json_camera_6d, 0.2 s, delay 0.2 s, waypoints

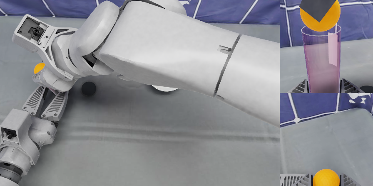R -222 -54 596, -57 3 82, 38 -88 30, 35. L -226 -17 703, 20 -74 64, 98 21 -7, 43. Camera 710, 0 -32 -95
{"right": {"position": [-0.222, -0.054, 0.596], "rotation": [-0.729, -0.478, -0.490, 0.377, -0.878, 0.296], "gripper": 0.035}, "left": {"position": [-0.226, -0.017, 0.703], "rotation": [0.084, -0.634, -0.769, 0.976, 0.208, -0.065], "gripper": 0.043}}

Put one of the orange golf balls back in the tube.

{"right": {"position": [-0.222, -0.052, 0.596], "rotation": [-0.730, -0.477, -0.489, 0.373, -0.878, 0.299], "gripper": 0.051}, "left": {"position": [-0.226, -0.015, 0.706], "rotation": [0.089, -0.638, -0.765, 0.976, 0.210, -0.062], "gripper": 0.036}}
